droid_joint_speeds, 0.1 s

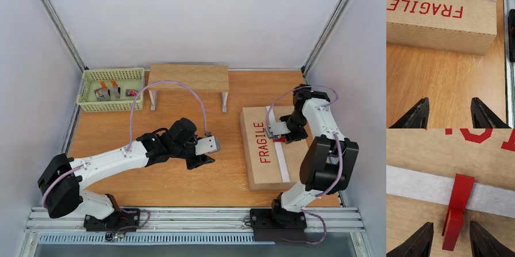R joints -10 93 74 -71 1 -113, 281 -357 120, -1 -1 -100, 97 23 -1, 35. L joints -56 81 57 -19 19 16, 178 -52 183, 12 -75 -65, -99 -17 1, 39. Camera -167 3 961, 50 0 -86, 0 -100 0

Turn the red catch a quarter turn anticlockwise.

[-0.01, -0.01, -0.02, 0.02, -0.01, -0.01, 0.61, 0.00, 0.00, 0.00, 0.00, 0.00, 0.00, 0.57]
